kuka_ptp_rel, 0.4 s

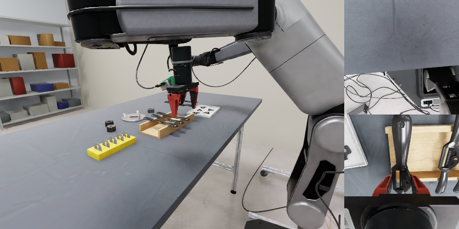R joints 26 146 -60 -23 -88 92, 398 -156 93, 12 2 -99, 10 99 3, 35. L joints -35 128 -18 5 88 -101, 179 223 184, -8 -5 -100, -16 -98 7, 98. Camera -85 760 353, 48 -82 -30, -86 -51 0

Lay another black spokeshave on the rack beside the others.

R: PTP_REL {A1 -4.91, A2 6.05, A3 -1.04, A4 -4.90, A5 -2.35, A6 4.62}
R: GRIP(23.5)
